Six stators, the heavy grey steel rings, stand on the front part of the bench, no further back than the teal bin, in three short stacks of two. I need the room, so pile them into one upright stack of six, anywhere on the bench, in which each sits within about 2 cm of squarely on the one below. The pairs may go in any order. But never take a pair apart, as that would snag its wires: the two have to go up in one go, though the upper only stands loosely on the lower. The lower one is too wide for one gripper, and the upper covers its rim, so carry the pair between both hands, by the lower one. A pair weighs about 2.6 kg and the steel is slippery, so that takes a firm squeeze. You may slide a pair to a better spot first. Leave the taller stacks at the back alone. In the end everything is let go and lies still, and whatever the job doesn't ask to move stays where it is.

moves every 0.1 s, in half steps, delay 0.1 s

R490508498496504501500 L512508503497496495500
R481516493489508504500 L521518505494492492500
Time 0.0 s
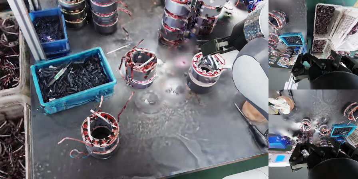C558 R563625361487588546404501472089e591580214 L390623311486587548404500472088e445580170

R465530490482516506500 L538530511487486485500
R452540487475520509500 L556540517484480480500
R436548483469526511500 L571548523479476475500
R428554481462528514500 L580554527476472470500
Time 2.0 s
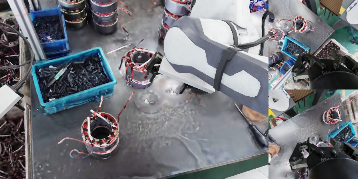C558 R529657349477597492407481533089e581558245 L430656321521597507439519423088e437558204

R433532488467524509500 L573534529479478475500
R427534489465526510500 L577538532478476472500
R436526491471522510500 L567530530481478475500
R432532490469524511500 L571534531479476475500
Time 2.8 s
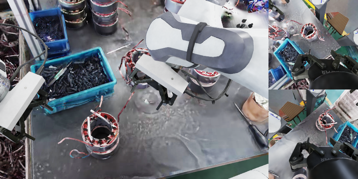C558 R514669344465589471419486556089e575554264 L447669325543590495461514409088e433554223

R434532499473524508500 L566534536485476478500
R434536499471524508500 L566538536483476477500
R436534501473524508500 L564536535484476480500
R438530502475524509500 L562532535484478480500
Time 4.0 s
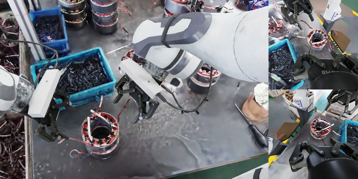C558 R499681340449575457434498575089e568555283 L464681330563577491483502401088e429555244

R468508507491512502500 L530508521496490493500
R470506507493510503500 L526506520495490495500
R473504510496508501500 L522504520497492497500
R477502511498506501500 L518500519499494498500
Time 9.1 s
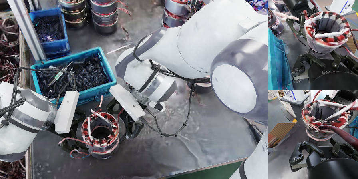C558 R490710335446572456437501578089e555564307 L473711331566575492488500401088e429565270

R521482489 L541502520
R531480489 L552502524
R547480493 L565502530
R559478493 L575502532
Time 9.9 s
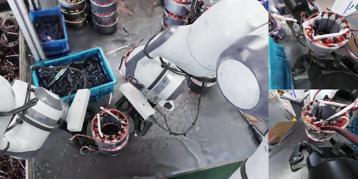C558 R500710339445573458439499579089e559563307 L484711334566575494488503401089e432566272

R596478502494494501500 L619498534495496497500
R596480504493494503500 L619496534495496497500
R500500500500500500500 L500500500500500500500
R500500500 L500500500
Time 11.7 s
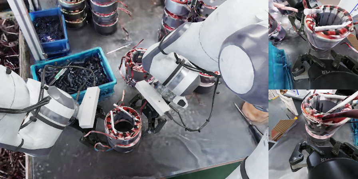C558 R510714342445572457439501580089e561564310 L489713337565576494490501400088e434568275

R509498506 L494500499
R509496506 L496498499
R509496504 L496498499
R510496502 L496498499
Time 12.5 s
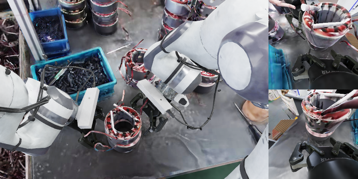C558 R511714343445571456438502579089e561565312 L488714336565576492488500401088e434569275

hold
hold
hold
hold
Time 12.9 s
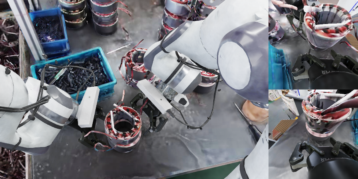C558 R511714343445571455438502579089e561565312 L488713336565576492488500401088e434569275

R497500497 L506502499
R493500494 L513502499
R490500491 L519502498
R486500489 L525502498
R483500486 L530502497
R481500485502500500500 L529504499
R478500487 L529502501
R478498487501504502500 L528502504
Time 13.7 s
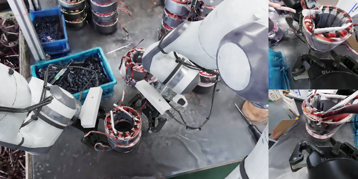C558 R509714341446571454437502577089e561565312 L491713336565575491487499401088e434569276

R476498488 L529500507502498499500
R472496489 L529498509
R468494486499504504500 L531498509
R466494486 L535496508
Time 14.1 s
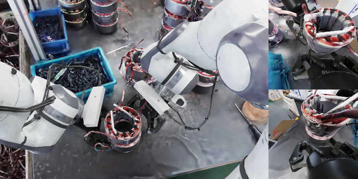C558 R508713341446571454437502577089e561565312 L493713336565575491487499401088e435569276

R464494485 L537496509501496496500
R461492483497504503500 L541494510
R469494484 L535496508
R477496486500504502500 L529498507502498499500
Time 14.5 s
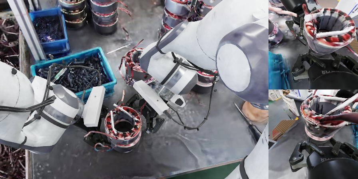C558 R508713341446570454437501577089e561565312 L493713336565575491487499401088e435569276

R482498488 L523500505
R486500489 L518502504
R492500490 L512502501502498500500
R492500490 L512502501
R492500490 L512502501
R492500490 L512502501
R492500490 L512502501
R492500490 L512502501
R492500490 L512502501
R492500490 L512504501
R492500492 L512504501
R492500492 L512502501
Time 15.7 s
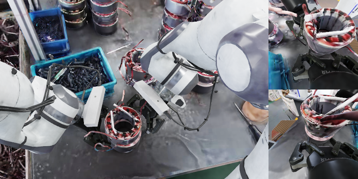C558 R508713341445570455438501578089e561565312 L493713336565575491487499401088e435569276

R492500492 L512502501
R492500492 L512504501
R492500492 L512504501
R492500492 L512502501
R492500492 L512502501
R488498491500502498492 L514500503502498500492
R483496492500502500492 L517496506502498500492
R480494489500502500492 L521494505502498499492
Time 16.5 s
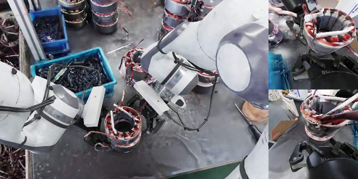C558 R508713341445570455438501578089e561565312 L493713336565575491487499401088e435569276

R474490488 L527492506
R450480478495502503490 L555480513501498494490
R425468468492502506490 L582466517500496492490
R426468466492502506490 L582466517500496490490
R418454462490502508490 L590452519498496489490
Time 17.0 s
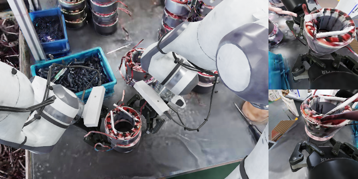C558 R508713341445570455438501578089e561565311 L493713336565575491487499401088e435569276

R413442459489502510490 L598438519499496487490
R415430460489502510490 L594426518499496485490
R419418460487502511490 L590412517499496485490
R423410461487502511490 L587404514499496485490
R425402460489502512490 L583396513497496485490
R427392462489502512490 L583388513499496485490
R426386464489502512490 L583380515499496485490
R424390464487502511490 L583386515497496485490
R427382462487502511490 L583378515497496485490
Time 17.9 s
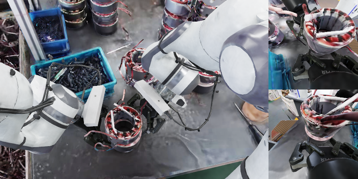C558 R508711341444571456438500579089e561564309 L493710336565576491487499401087e435568274

R427376460485502511490 L583374513498498483490
R427382460485500511490 L583380513498498483490
R429372461485500511490 L581368513498498483490
R429380461485500511490 L581378513496496483490
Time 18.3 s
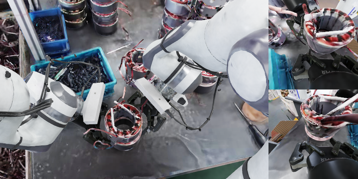C558 R508706341444571457439499579089e563561304 L492706336564576491487500401087e435565270

R431370463483500510490 L579368512496498483490
R431380463484500508490 L581378513496496483490
R433366464486500509490 L578364516496498483490
R433376464486500509490 L578374516498498483490
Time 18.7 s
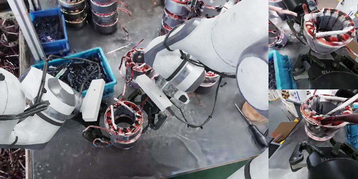C558 R508702341444571457439499579089e564559301 L493702336564576491487500401087e435564267

R434362464486502509490 L576360516498498483490
R434374464486500509490 L576372516498498483490
R434360466485502511490 L578358518497498485490
R434374466485500511490 L578370518497498485490
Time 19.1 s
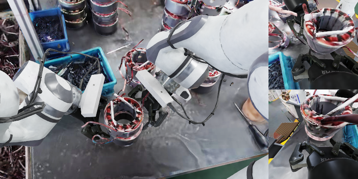C558 R508695342443571458440499580089e566557295 L493695337564576490486499401087e434561263

R434386464485500511490 L578382516497498485490
R435372468486502509490 L579372521498498483490
R435382468486502509490 L578382518496498483490
R436366483486502509490 L582368534498500483490
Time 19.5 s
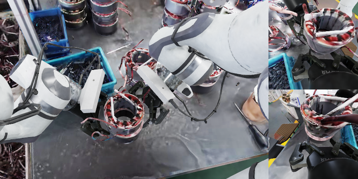C558 R508691342443570458440499580089e568556292 L493691337564576490485499401087e434560260

R436376485486502509490 L582376534498500483490
R438386483488502509490 L582386534498500483490
R437374496488502509490 L584376544498500483490
R434384493486500509490 L581386540497500485490
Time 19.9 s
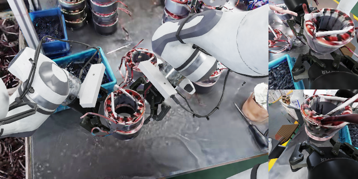C558 R509687343442570459442499581089e569555289 L493686339564576489484499401086e434559258

R437376514486502509490 L587380559497500485490
R435384507486500509490 L586388553497500485490
R439382525486502509490 L593386569498502483490
R437392514486502507490 L591398558498502483490
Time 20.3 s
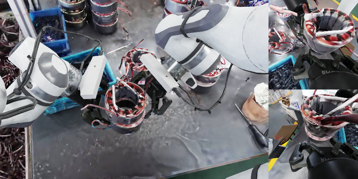C558 R509682347441569459443499582089e570555288 L494681343564576488483499401086e434560259

R440392529486504507490 L596398572498504483490
R438402518486502507490 L595408559498502483490
R439400531486504507490 L598404572496504483490
R436406520484502507490 L595412559496502483490
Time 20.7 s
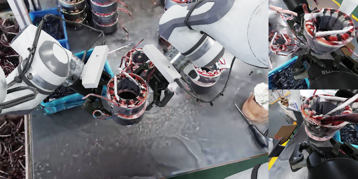C558 R511679353440570461445499583089e570555288 L495678349564576487480499402086e434561262

R436402534484504508490 L597408570495502485490
R438400547486504509490 L600404581495504485490
R434404536486502509490 L597408570495502485490
R436400545486504509490 L601404577497502485490
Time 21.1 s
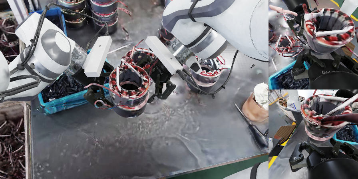C558 R513676360438570463448499585089e571556291 L497675357563576484477499403086e433564267

R434408528486502507490 L597412560495502485490
R436402536486504507490 L599408566497502485490
R438400547486504507490 L603406576497504485490
R436404536486504507490 L602410565497502485490
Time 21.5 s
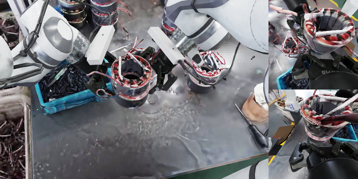C558 R514674366438569464449499586089e571557294 L498673363563576483475499403086e433566272

R438404547486504509490 L604410574497504485490
R433410530486504509490 L602418555497502485490
R437412541486504509490 L604420565497502485490
R439412551488506509490 L608420575497502485490
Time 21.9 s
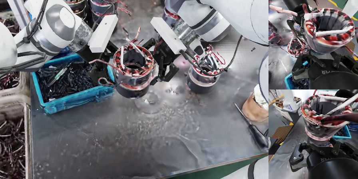C558 R516672374436569466452499588089e571558298 L500671371562576481472499404086e434571278

R435414540488504509490 L604422563497502485490
R436416553488504509490 L608424573497502485490
R436418561488506509490 L609426579497502485490
R434418546488504509490 L604426563497502485490
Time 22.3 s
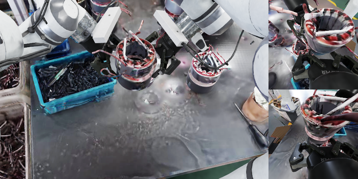C558 R517671381435569468454499589089e570559302 L502670379562576480470499405086e434576284

R436418555488504509490 L606428572497502485490
R436420561488504509490 L609430577497502485490
R433418548488504509490 L605428561497500485490
R433420556488504507490 L607430568497500485490
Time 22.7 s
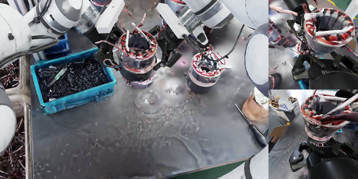C558 R519671389434569469456499590089e570562308 L504670387561576478468498405086e435584291

R436420563488504507490 L608430573498500483490
R436422571490504508490 L608430581498500483490
R433420556490502508490 L606430564498498483490
R432424560489502510490 L608432564498498483490
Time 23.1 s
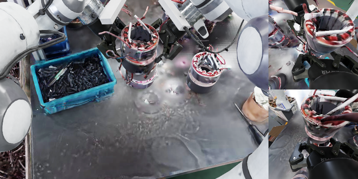C558 R521672398434569470458499591089e570565314 L505671396560576477466498406086e437594298

R428436553491502510490 L606444556500496484490
R425446550493502511490 L607454554500496482490
R420460537493502511490 L604464539501494480490
R414468523495502511490 L603472526501494478490
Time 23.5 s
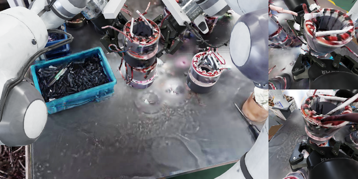C558 R523675404434569471459499591089e570569319 L507674403560576477465498406086e439605303

R411466512495502513490 L600470513503492478490
R406462505497502514490 L597464506503492478490
R404448504499502514490 L596450504505494479490
R500500500500500500490 L500500500500500500490
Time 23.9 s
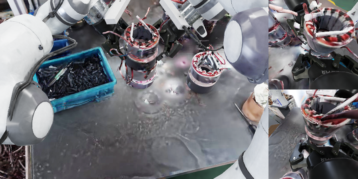C558 R524681405434569471459500591088e569571322 L508680404561576477466498406085e440610305

R500500500 L500500500
hold
L504500499
R498500500500500500495 L506500499
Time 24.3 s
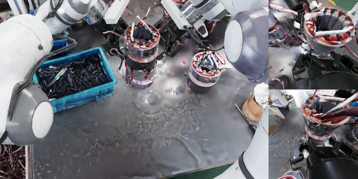C558 R525681405434569471460500591084e570571322 L507680404561576476466498406082e440610305

R497500497 L506500499
R495500497 L506500499
R506498501500500500505 L493500503502496499514
R519496507500500500505 L481500504502494499506
